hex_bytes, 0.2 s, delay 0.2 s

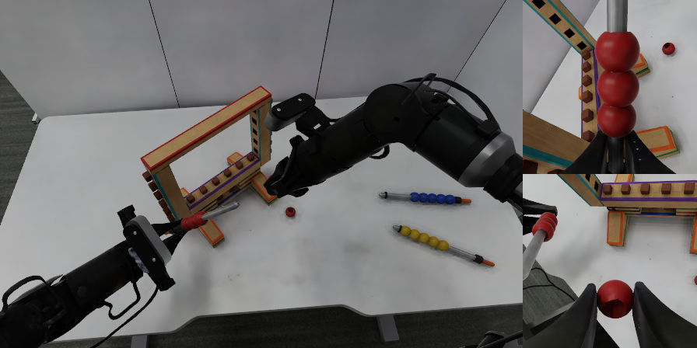R 19 436 268, -58 81 12, 60 32 73, 23. L -152 538 236, 53 48 70, 45 54 -71, 10. Camera 704, -1 84 54, 100 1 0

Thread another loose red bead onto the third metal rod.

80879486682C8237F0FFF800800800800800800FFF
